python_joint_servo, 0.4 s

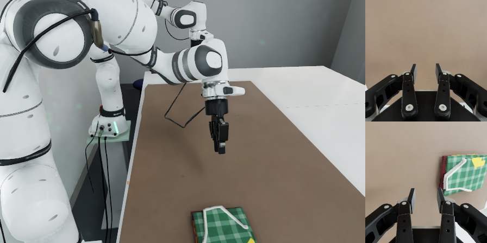R joints 31 4 3 -116 -25 104 41, 463 -196 144, 4 -45 -89, 7 -89 45, 39. L joints 2 -13 6 -125 1 113 13, 478 516 201, 0 0 -100, -3 -100 0, 41. Camera 297 -800 595, 7 87 -49, 100 -8 0
right.servo_j([0.547, 0.067, 0.050, -2.031, -0.428, 1.819, 0.709])
right.gripper.move(0.039)
left.servo_j([0.040, -0.225, 0.109, -2.179, 0.019, 1.977, 0.227])
left.gripper.move(0.041)

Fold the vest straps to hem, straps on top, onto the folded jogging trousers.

right.servo_j([0.516, 0.096, 0.043, -1.947, -0.209, 1.933, 0.583])
right.gripper.move(0.040)
left.gripper.move(0.040)
